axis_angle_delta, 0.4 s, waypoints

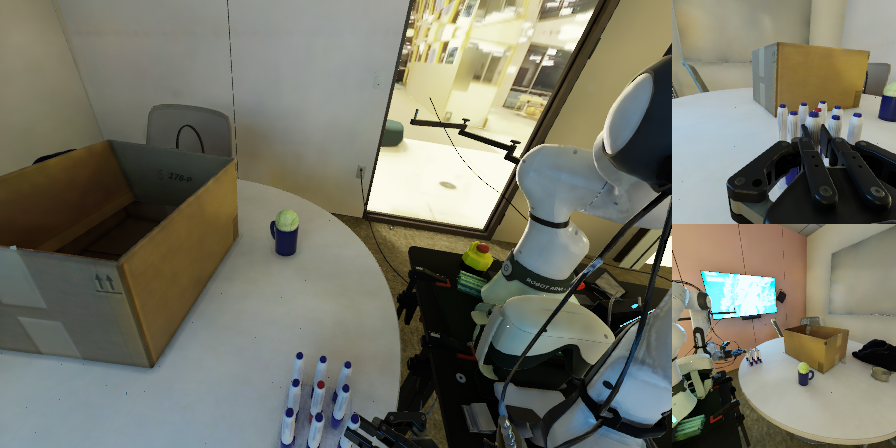R 378 353 115, 94 -35 3, -35 -94 1, 17. Camera 445 532 553, 4 -85 -53, -98 -13 14

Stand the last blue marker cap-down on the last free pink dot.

position: 0.8 -0.1 -1.3; rotation: 0.68 0.73 -0.01 0.8; gripper: 0.0
